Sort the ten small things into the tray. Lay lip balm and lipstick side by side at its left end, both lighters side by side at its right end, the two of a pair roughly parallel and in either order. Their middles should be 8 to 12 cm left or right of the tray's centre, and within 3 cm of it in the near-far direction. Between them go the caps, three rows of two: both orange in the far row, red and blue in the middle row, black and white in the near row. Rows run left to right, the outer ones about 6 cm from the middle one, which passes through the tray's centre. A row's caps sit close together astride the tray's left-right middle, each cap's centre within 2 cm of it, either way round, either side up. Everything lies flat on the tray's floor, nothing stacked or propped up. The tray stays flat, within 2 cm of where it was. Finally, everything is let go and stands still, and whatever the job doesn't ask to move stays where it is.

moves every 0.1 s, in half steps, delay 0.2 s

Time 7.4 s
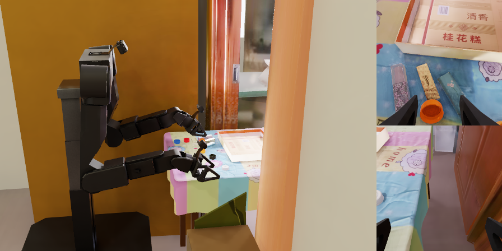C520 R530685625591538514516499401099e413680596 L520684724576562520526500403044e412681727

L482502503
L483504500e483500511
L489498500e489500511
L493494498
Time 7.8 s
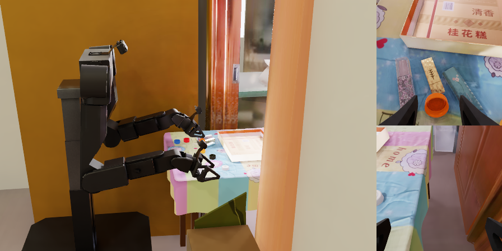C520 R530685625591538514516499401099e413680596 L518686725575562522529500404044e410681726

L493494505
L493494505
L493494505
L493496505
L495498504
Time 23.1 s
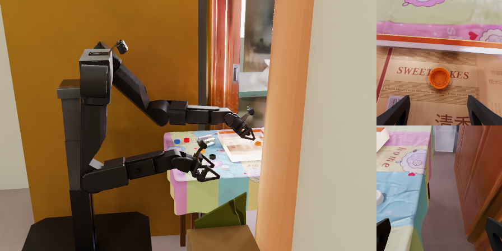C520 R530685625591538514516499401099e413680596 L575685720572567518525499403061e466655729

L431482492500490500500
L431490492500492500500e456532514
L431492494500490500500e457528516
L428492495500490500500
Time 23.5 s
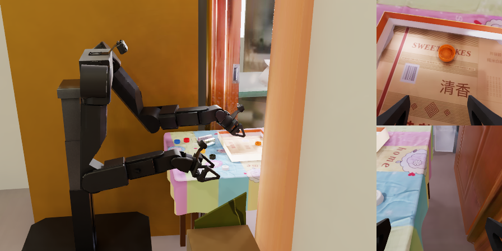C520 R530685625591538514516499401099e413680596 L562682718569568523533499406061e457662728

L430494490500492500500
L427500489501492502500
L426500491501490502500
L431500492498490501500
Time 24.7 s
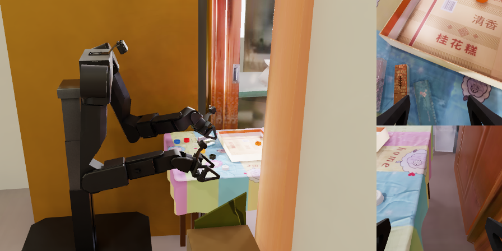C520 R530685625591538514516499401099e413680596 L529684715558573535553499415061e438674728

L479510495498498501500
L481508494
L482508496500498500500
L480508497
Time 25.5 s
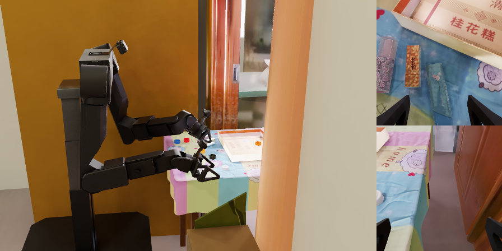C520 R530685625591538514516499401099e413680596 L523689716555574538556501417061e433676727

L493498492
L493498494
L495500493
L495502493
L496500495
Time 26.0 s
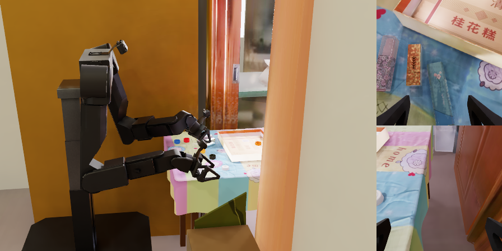C520 R530685625591538514516499401099e413680596 L522688716555574538556501417061e433676727

L499498496
hold
hold
hold
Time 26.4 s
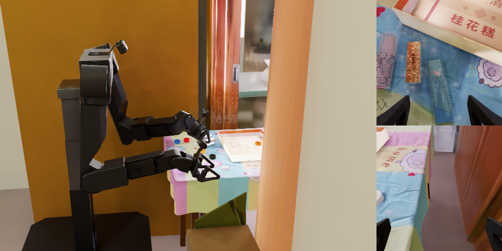C520 R530685625591538514516499401099e413680596 L522688715556574538556500417061e432676726

L503512503
L507520506
L505530507
L503532507500496504500
L501532508500496506500
L502530506498498507500
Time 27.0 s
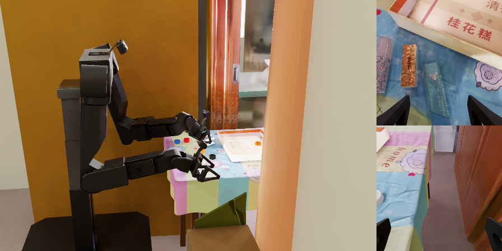C520 R530685625591538514516499401099e413680596 L523690716558572538556499417061e432676726

L504528509
L504526511
L502520510e507496512
L501514508e507496512
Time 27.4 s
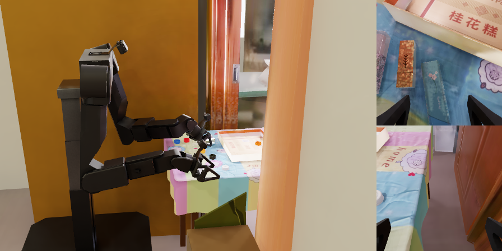C520 R530685625591538514516499401099e413680596 L524693716557573538556499417061e432676726

L502510510
L503506514
L503508514
L504506516
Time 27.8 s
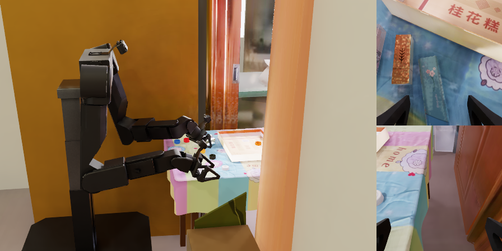C520 R530685625591538514516499401099e413680596 L524694715556574537556498417061e433676726

L503504514
L503500507
hold
hold
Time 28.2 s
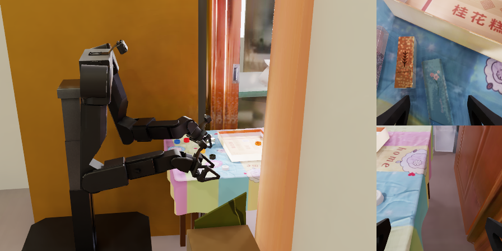C520 R530685625591538514516499401099e413680596 L524695717555574538557500418061e433676727

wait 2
L500500500500500500460
L500500500500500500460
L500500500500500500467
L500500500500500500488
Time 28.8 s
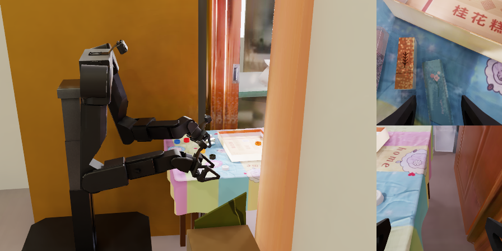C520 R530685625591538514516499401099e413680596 L524695717555574538557500418027e433676727

L500500500500500500493
L500500500500500500493
L500500500500500500493
L495484498
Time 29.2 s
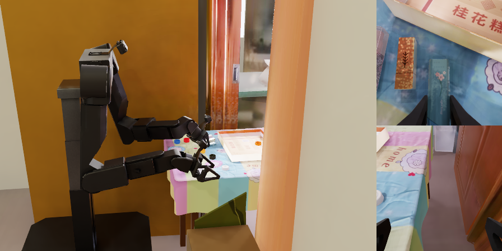C520 R530685625591538514516499401099e413680596 L524695717555574538557500418023e433676727

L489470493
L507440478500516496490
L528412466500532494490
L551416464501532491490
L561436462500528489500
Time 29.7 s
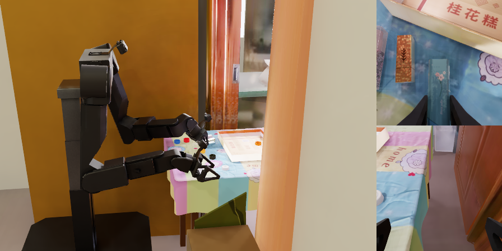C520 R530685625591538514516499401099e413680596 L524689713556577532548502412012e436674729

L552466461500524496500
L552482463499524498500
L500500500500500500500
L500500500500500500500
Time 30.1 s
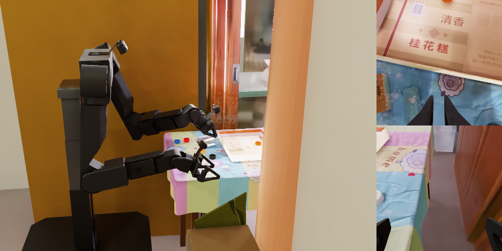C520 R530685625591538514516499401099e413680596 L536679705564574519530498405011e443671732

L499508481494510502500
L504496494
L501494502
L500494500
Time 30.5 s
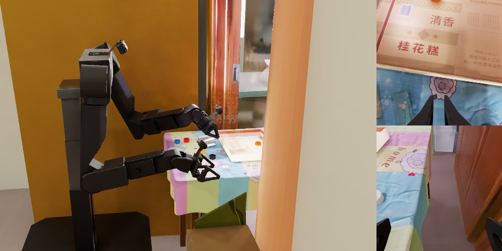C520 R530685625591538514516499401099e413680596 L536680705563575518530498404011e445670732

L483502513501488497540
L465510526503476497540
L467518508498484501527
L466522500497488503507
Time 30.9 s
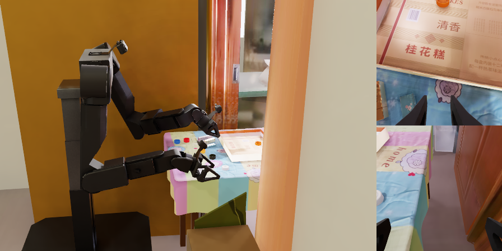C520 R530685625591538514516499401099e413680596 L534680709564573526538500408045e444670731

L470510505497484499500
L471510502497484499500
L475512497496492501500
L485510495496494500500
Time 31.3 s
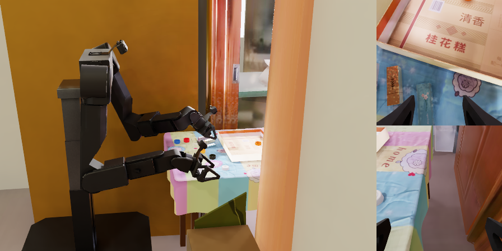C520 R530685625591538514516499401099e413680596 L529683712560573534548502412051e441672730

L487510499497492499500
L484514497497490499500
L483516496496492501500
L484518497499492503500
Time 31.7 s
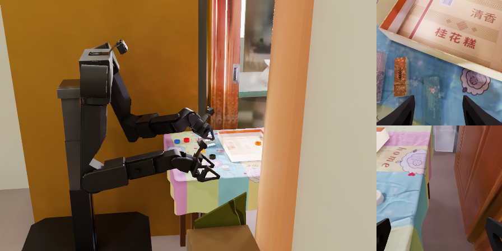C520 R530685625591538514516499401099e413680596 L527684713559572536552500415051e439673729

L485520501499490503500
L485522499497492503500
L488516496
L492510495
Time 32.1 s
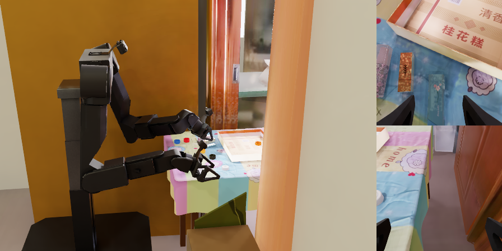C520 R530685625591538514516499401099e413680596 L525686714557573539556500417051e437674727

L493508494
L493508494
L493508494
L496508495
L497504497
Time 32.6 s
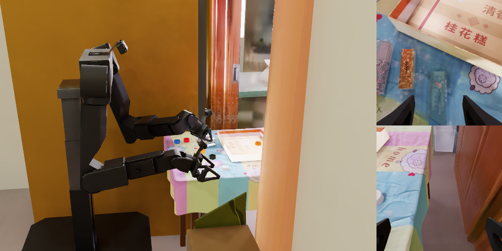C520 R530685625591538514516499401099e413680596 L525687714556573539557500418051e437675727

hold
hold
hold
hold
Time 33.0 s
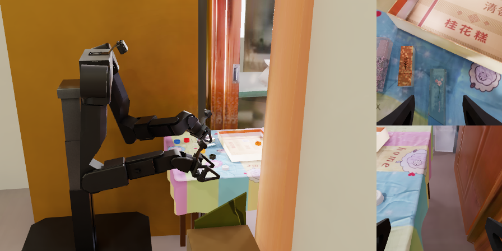C520 R530685625591538514516499401099e413680596 L524687714556573539557500418051e436675726

L501512502
L503522503498502501500
L501524502
L500520506
L505518507
L503520507
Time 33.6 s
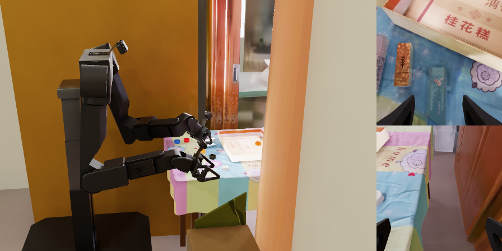C520 R530685625591538514516499401099e413680596 L525690714556573538557499418051e436675726

L503520507
L504520505
L504518505
L503516503e507496514
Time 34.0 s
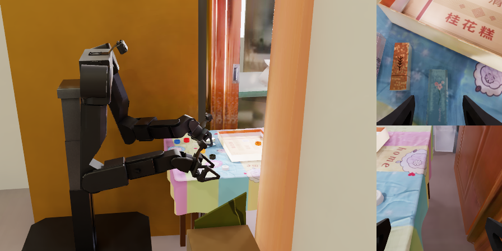C520 R530685625591538514516499401099e413680596 L526693715556573538557499418051e435675726

L501510502e507494514
L503500503
L506494511
L506494511
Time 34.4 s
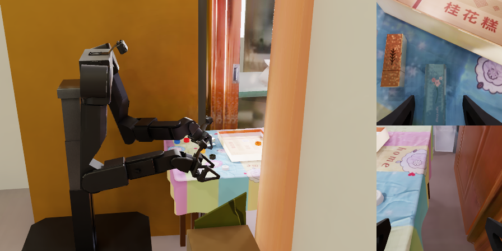C520 R530685625591538514516499401099e413680596 L525696714555575537557498418051e436675726

L506494511
L506494511
L505496509
L503498503
hold
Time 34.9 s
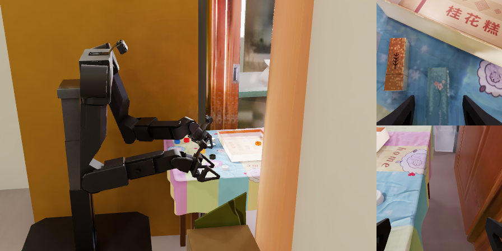C520 R530685625591538514516499401099e413680596 L526695715556574538557499418051e436675727

hold
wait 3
L500500500500502500464
L500500500500502500464
L500498500502500499477
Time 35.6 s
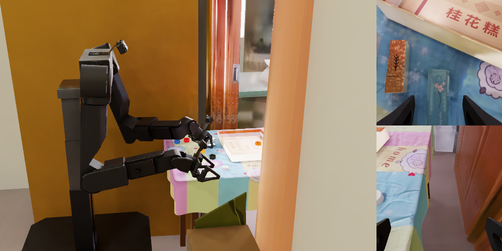C520 R530685625591538514516499401099e413680596 L526695715555574537557499418038e436675728

L499498498500500500493
L501498497500500500493
L501498497500500500493
L495484493
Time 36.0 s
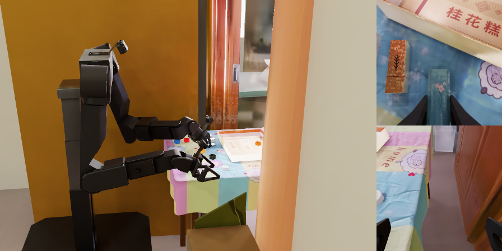C520 R530685625591538514516499401099e413680596 L526695715555574538557500418023e436675728

L490468491
L510440475499516496490
L530412465498532494490
L551418466499532492490
L560442467499528492490
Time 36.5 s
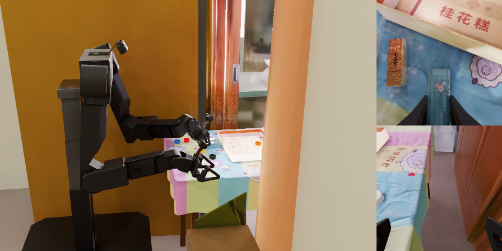C520 R530685625591538514516499401099e413680596 L527688711557576532548502412023e439673729

L551470464499524498490
L553484465500522500490
L559494463501524502490
L558496466501522502490
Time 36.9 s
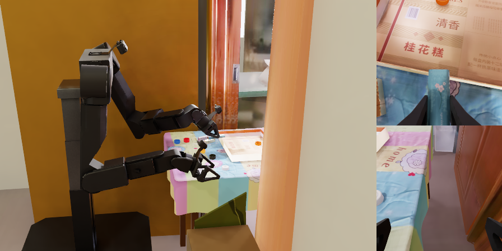C520 R530685625591538514516499401099e413680596 L538679704565573520530499405023e448668732

L558498461498522501490
L560504456499524503490
L559508463499522503490
L559512465499522503490
